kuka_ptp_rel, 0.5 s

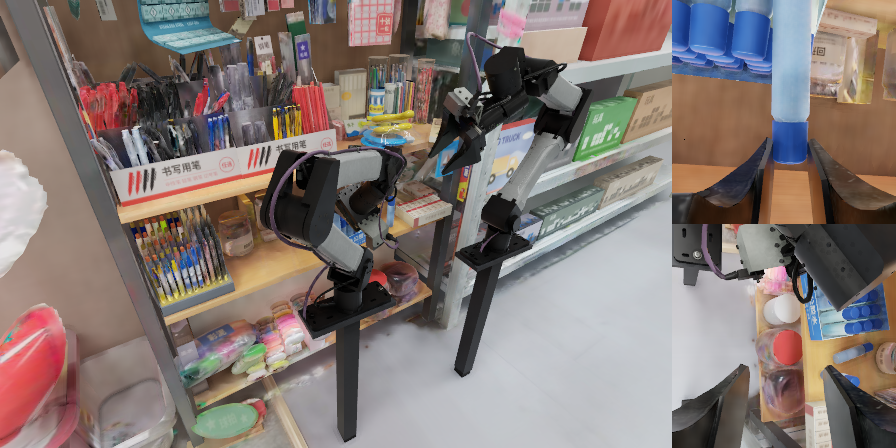R joints 99 47 69 -60 21 -13, 36 -18 304, 24 78 -58, 92 1 40, 47. L joints -59 49 35 -57 -39 109, 201 153 157, 67 11 -74, -27 96 -10, 21. Camera -519 521 604, 76 -39 -53, -46 -89 -1

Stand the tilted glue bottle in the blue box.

R: PTP_REL {A1 0.17, A2 0.05, A3 0.01, A4 0.00, A5 0.13, A6 0.11}
R: GRIP(48.2)
L: PTP_REL {A1 0.93, A2 1.79, A3 -9.01, A4 11.15, A5 -0.59, A6 -0.65}
L: GRIP(9.0)
